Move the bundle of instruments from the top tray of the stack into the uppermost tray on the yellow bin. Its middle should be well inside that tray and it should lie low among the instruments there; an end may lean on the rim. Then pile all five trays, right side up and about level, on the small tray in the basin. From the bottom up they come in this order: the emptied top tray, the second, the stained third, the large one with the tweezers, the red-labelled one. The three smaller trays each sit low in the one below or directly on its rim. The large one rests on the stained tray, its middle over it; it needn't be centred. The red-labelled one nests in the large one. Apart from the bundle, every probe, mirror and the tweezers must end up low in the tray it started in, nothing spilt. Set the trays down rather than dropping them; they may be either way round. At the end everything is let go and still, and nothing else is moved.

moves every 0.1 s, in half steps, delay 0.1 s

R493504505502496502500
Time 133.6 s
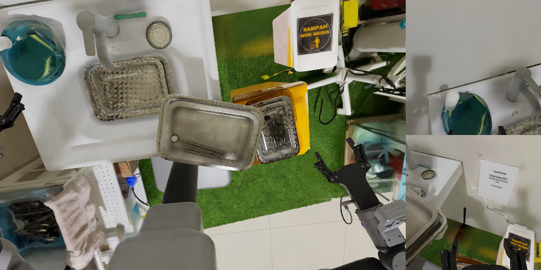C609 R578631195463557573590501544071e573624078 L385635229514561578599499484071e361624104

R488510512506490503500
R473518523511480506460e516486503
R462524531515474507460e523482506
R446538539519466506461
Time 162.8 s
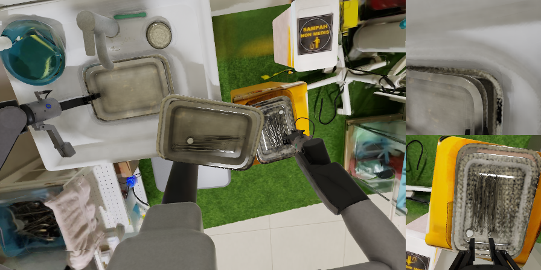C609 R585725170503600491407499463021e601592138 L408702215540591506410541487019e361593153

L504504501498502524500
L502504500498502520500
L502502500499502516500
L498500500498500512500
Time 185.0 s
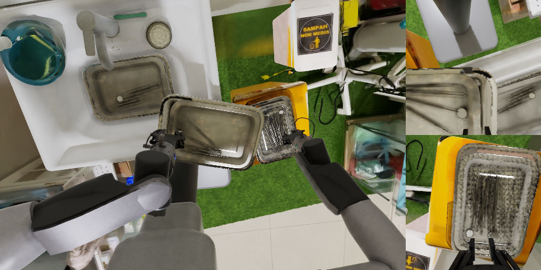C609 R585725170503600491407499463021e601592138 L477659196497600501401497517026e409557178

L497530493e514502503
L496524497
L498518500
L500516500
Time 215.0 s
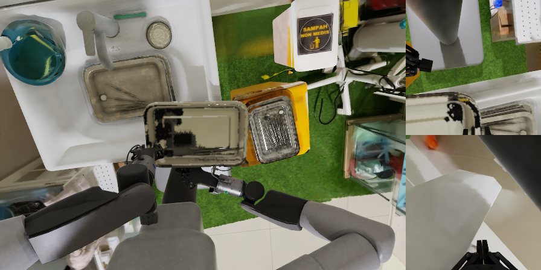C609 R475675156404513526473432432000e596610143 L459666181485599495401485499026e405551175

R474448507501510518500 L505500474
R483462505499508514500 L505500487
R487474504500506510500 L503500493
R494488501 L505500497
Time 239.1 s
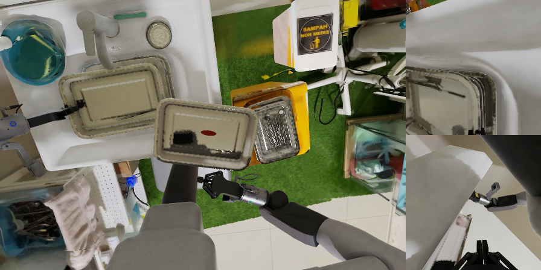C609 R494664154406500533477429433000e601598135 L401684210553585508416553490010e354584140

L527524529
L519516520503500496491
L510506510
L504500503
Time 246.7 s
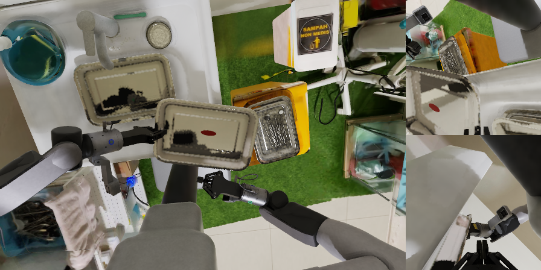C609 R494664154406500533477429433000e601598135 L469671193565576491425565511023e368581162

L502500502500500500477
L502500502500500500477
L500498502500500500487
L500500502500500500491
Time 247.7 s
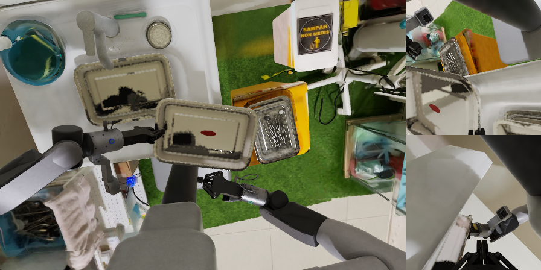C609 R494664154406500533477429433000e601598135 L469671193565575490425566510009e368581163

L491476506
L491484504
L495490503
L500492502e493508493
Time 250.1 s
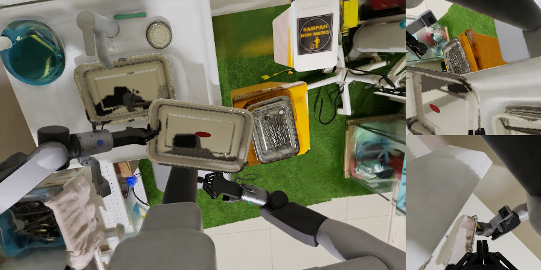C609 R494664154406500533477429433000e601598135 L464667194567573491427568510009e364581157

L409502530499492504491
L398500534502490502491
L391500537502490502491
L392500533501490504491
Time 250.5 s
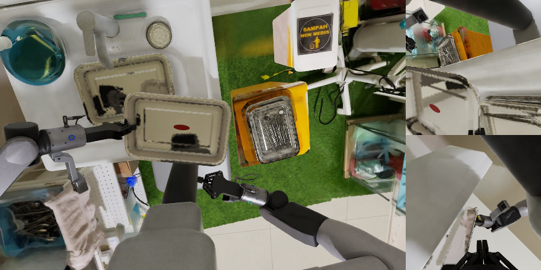C609 R494664154406500533477429433000e601598135 L446667198567574493426567507009e359581149

L394498535501490504491
L394498535502490502491
L400506526501488504491
L408514513499486506491
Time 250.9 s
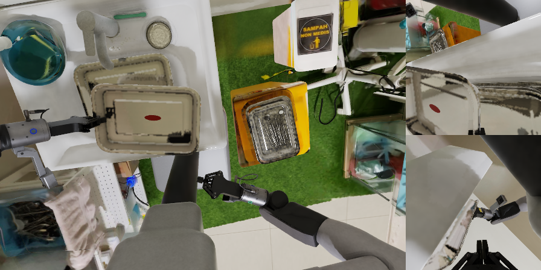C609 R494664154406500533477429433000e601598135 L426666204565576498424565504009e355582142

L422528494499484508491
L432538481500482510491
L448544482500484510491
L463544491499488508491
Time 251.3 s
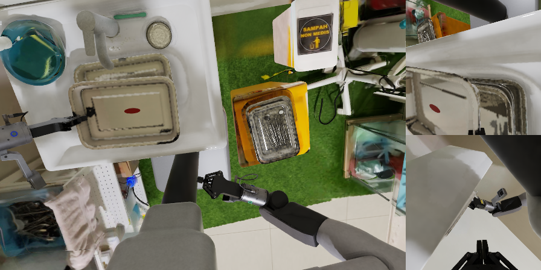C609 R494664154406500533477429433000e601598135 L411672204561579505421561495009e352583135

L479538516499492508491
L483534537500494508491
L492524551503498507491
L497520550
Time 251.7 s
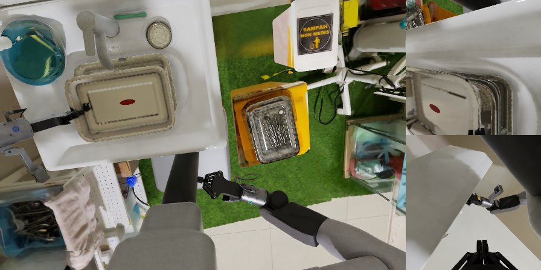C609 R494664154406500533477429433000e601598135 L406678208557582508418557491009e353584137

L499514538
L497512526
L496508511
L497504506
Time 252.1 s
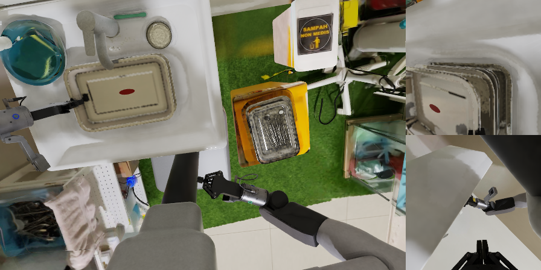C609 R494664154406500533477429433000e601598135 L406680214556582509418557491009e356585143

hold
hold
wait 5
L502508500500500502491
L504514501
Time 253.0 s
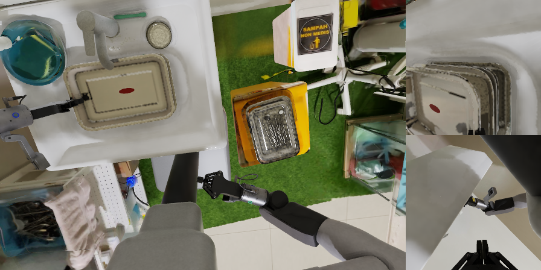C609 R494664154406500533477429433000e601598135 L406681215555583509418556492009e356585144

L506520499499500504491
L504526499
L504520499499500504491
L502514498
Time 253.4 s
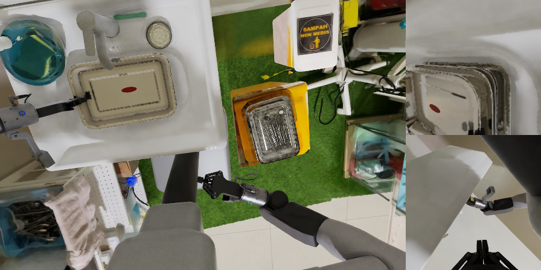C609 R494664154406500533477429433000e601598135 L407684215553584508416554491009e357586146

L502506498
L502502498
L502502498500500500514
L502500498500500500510
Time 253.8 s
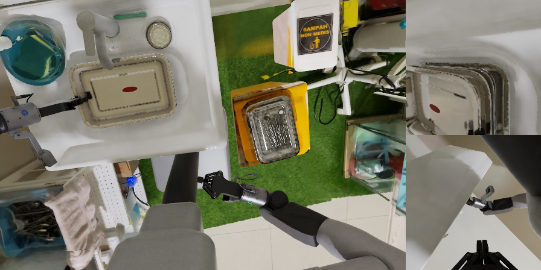C609 R494664154406500533477429433000e601598135 L407685215553585508416553491010e357586147

L500502498500500500508
hold
hold
hold
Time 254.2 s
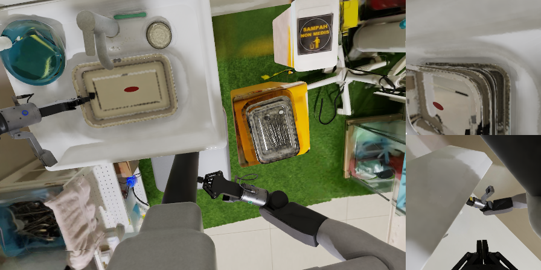C609 R494664154406500533477429433000e601598135 L407685215553584509416554491019e357586147

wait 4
L498500500499500506500
L496500499498500512500
L496498499496500520500
L498496502497500526500
L498494502497500528500
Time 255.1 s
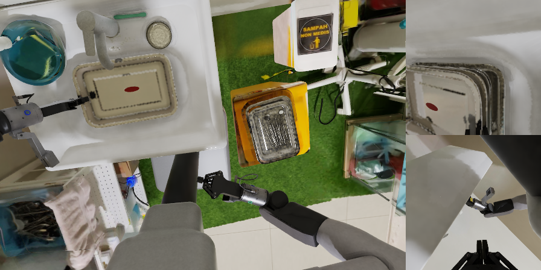C609 R494664154406500533477429433000e601598135 L406686215546589508412546489019e357585147

L500494502497500526500
L500498502498502522500
L500502500498502520500
L498502500497502518500
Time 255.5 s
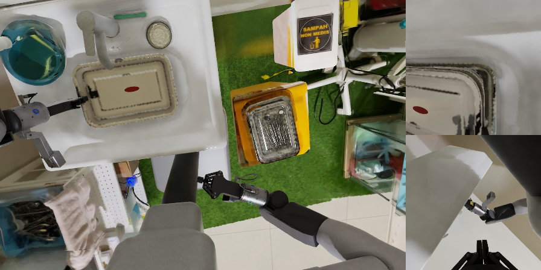C609 R494664154406500533477429433000e601598135 L405685215527596506405527488019e359581150

L496502497497502514500
L494498499500500510500e498508500
L492494499499500506500e495510493
L498484500
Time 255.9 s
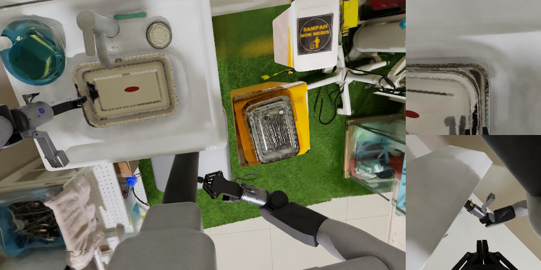C609 R494664154406500533477429433000e601598135 L404685215518598504402518488019e361580152

L496476499
L492478500
L490484500
L488494500
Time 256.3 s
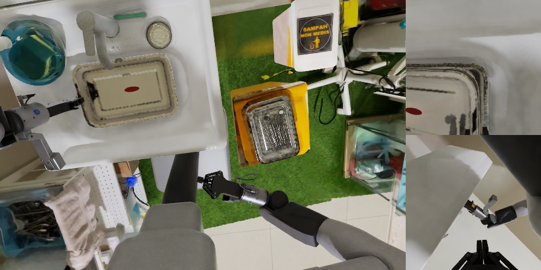C609 R494664154406500533477429433000e601598135 L403682215518598504402518488019e360579150

L490498500
L494504499
L496510499
L498518500
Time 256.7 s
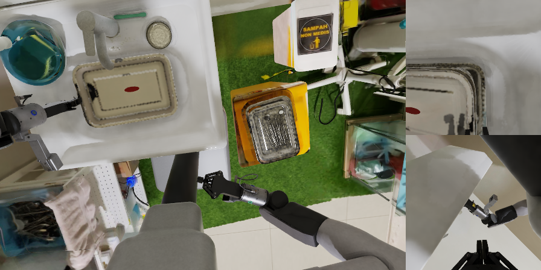C609 R494664154406500533477429433000e601598135 L402682215518598504402518488019e359579150

L498524502
L498524500
L498522500
L498514500
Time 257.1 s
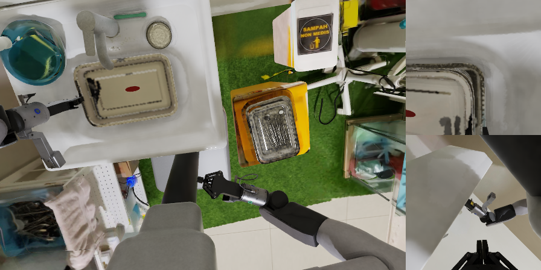C609 R494664154406500533477429433000e601598135 L401686215518598504402519488019e360581151

L498510498
L497498495
L497486495
L491454496
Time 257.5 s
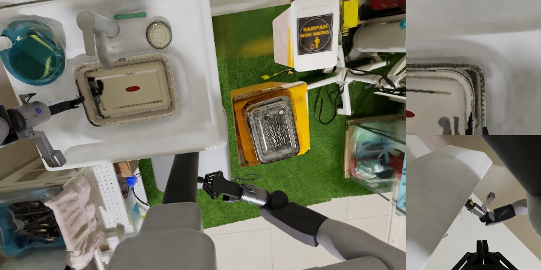C609 R494664154406500533477429433000e601598135 L401686215518598504402518488019e360581150

L486428497
L476408500
L470400498
L475420501
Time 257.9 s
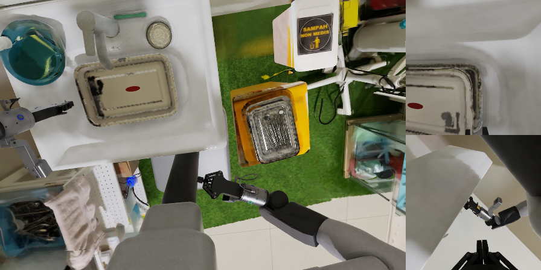C609 R494664154406500533477429433000e601598135 L398672213518598503402518488019e357576146

L483444503
L490474500
L496490501
hold
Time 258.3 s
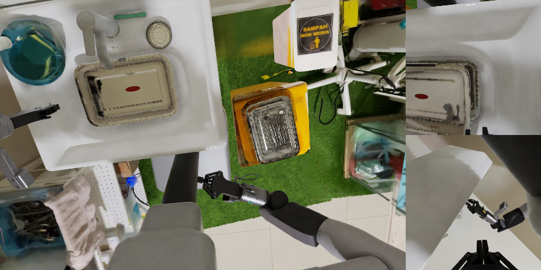C609 R494664154406500533477429433000e601598135 L395662214518598504402518488019e356573142

hold
R500500500500500500532
R500500500500500500532
R500500500500500500524
R500500500500500500506
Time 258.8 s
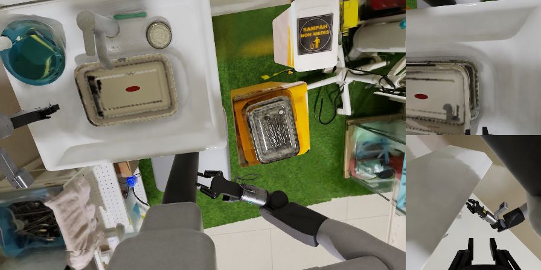C609 R494664154406500533477429433028e601598135 L395662214518598504402518488019e356573142

hold
hold
hold
hold
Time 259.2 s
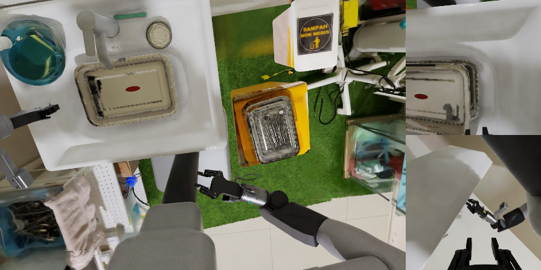C609 R494664154406500533477429433031e601598135 L395662214518598504402518488019e356573142

hold
hold
hold
hold
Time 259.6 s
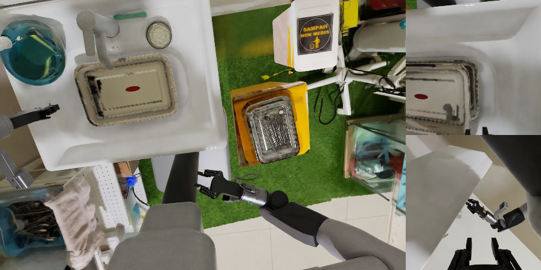C609 R494664154406500533477429433031e601598135 L395662214518598504402518488019e356573142

hold
hold
hold
hold
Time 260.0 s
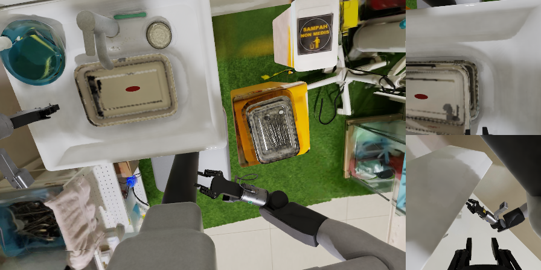C609 R494664154406500533477429433031e601598135 L395662214518598504402518488019e356573142

done
